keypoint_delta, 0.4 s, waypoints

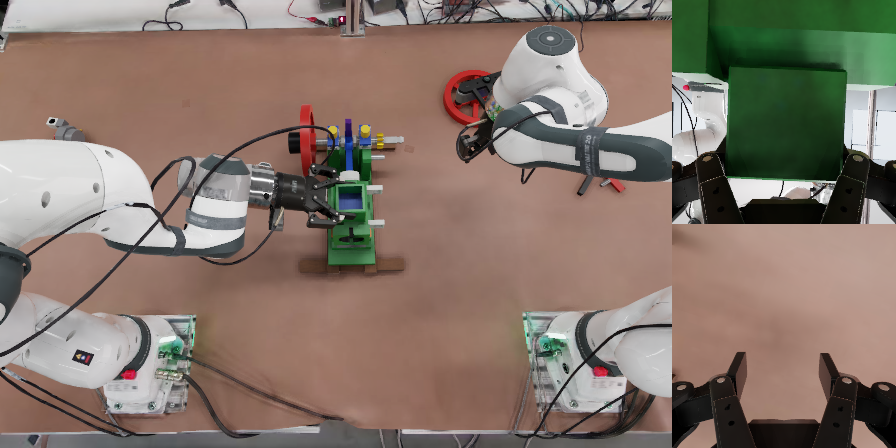R 310 839 459, 0 100 -1, 94 0 34, 60. L 14 819 339, 94 34 0, -1 4 100, 69. Camera 1042, -3 94 33, 100 3 0

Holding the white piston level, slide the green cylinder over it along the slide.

R499501500496501499505500501 L502500502500495462500500543
